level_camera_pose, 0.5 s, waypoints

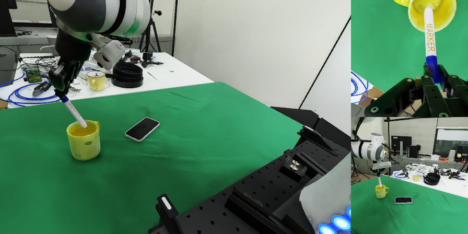R -274 248 461, -38 92 1, -1 1 -100, 18. Camera 459, 7 53 85, 99 -13 0
R432562365462592501499501400018

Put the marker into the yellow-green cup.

R437580364454589500499499400000
